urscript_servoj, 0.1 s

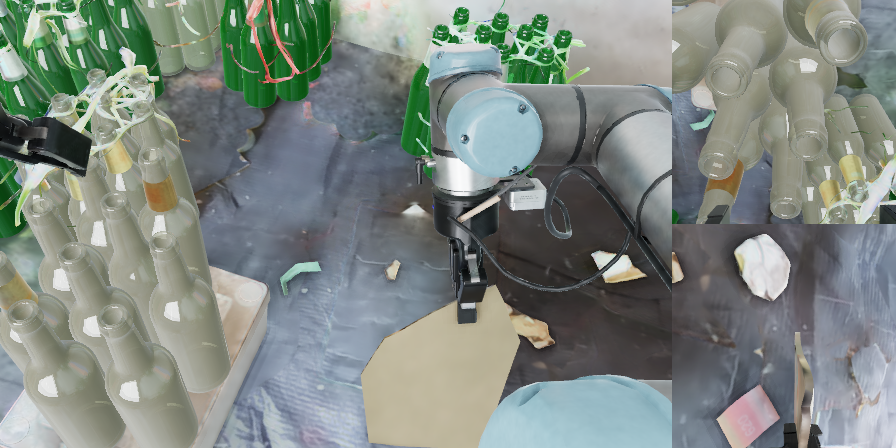R joints 99 -75 92 -80 -96 -88, 434 -107 181, -43 -17 -89, -89 -11 45, 7. L joints 73 -127 111 -104 -82 -16, 374 341 426, 50 -1 -87, -1 100 -2, 87. Camera -4 1 850, 63 9 -77, 16 -99 2
servoj([1.7244, -1.3104, 1.5993, -1.3952, -1.6770, -1.5410]) # right
rq_move(236) # right
servoj([1.2670, -2.2138, 1.9420, -1.8093, -1.4331, -0.2793]) # left
rq_move(2) # left

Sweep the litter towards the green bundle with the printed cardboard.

servoj([1.7228, -1.3046, 1.5880, -1.3814, -1.6773, -1.5421]) # right
rq_move(255) # right
